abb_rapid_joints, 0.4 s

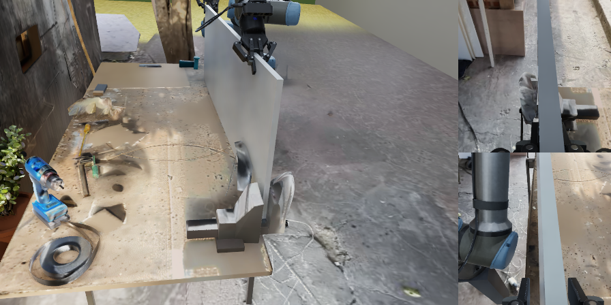R joints -19 -84 -103 -40 101 -12, 270 154 408, 4 70 -71, 100 -6 0, 40. L joints -16 -124 -49 -52 100 -9, 331 1213 452, 4 73 -68, 100 -6 -1, 18. Camera 681 2200 804, -23 -82 -53, -97 24 6
T_ROB_R: MoveAbsJ [-18.7,-84.4,-103.4,-40.3,101.2,-11.5], vmax, fine, tool0;
T_ROB_R: g_MoveTo 39.6;
T_ROB_L: MoveAbsJ [-16.2,-124.0,-48.5,-52.2,100.3,-9.0], vmax, fine, tool0;
T_ROB_L: g_MoveTo 18.1;

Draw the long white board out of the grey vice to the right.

T_ROB_R: MoveAbsJ [-18.9,-83.9,-103.4,-41.5,101.3,-11.6], vmax, fine, tool0;
T_ROB_R: g_MoveTo 39.4;
T_ROB_L: MoveAbsJ [-16.4,-122.8,-50.2,-51.1,100.4,-9.1], vmax, fine, tool0;
T_ROB_L: g_MoveTo 0.5;
